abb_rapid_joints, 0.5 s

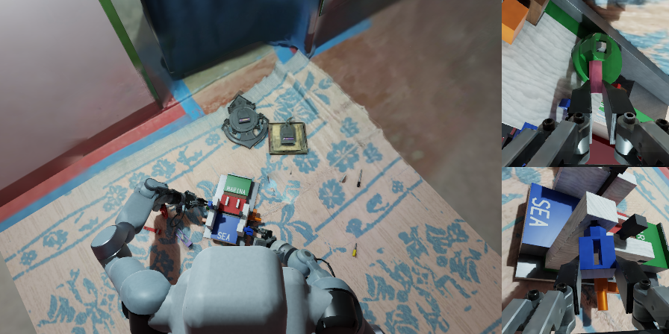R joints -91 60 3 107 -36 -1 -21, 271 -20 158, 50 61 -61, 85 -20 49, 28. L joints 30 -53 35 -40 144 5 -64, 413 186 72, -1 -77 -64, 87 30 -38, 10. Camera 48 -24 1555, 35 0 -94, 0 -100 0
T_ROB_R: MoveAbsJ [-91.1,59.5,3.2,107.0,-35.8,-0.6,-21.0], vmax, fine, tool0;
T_ROB_R: g_MoveTo 27.8;
T_ROB_L: MoveAbsJ [29.9,-52.9,34.7,-40.1,144.1,4.9,-64.1], vmax, fine, tool0;
T_ROB_L: g_MoveTo 10.2;

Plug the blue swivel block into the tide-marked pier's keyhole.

T_ROB_R: MoveAbsJ [-90.6,60.2,2.6,107.0,-36.2,-1.0,-21.2], vmax, fine, tool0;
T_ROB_R: g_MoveTo 0.0;
T_ROB_L: MoveAbsJ [30.1,-52.8,34.8,-40.2,144.3,4.8,-63.8], vmax, fine, tool0;
T_ROB_L: g_MoveTo 0.0;
